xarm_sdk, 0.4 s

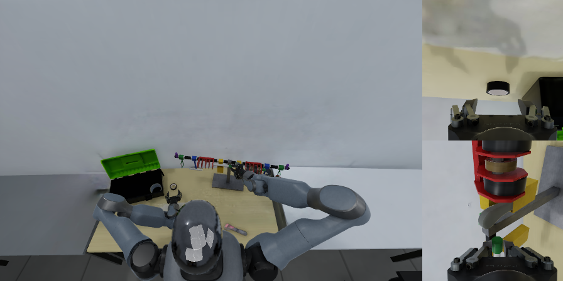R 520 -154 303, 74 38 -55, -63 10 -77, 18. L 485 257 49, 85 21 -48, -24 97 0, 68. Camera -111 -51 1242, 68 2 -74, 0 -100 -3
right.set_servo_cartesian([520.5, -154.3, 303.0, -125.4, 18.5, -75.3])
right.set_gripper_position(148)
left.set_servo_cartesian([485.0, 257.5, 49.4, 179.6, 61.6, -166.6])
left.set_gripper_position(562)

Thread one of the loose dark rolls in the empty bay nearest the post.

right.set_servo_cartesian([520.5, -154.2, 303.0, -125.4, 18.6, -75.2])
right.set_gripper_position(0)
left.set_servo_cartesian([487.3, 262.0, 40.7, 180.2, 62.2, -164.7])
left.set_gripper_position(570)
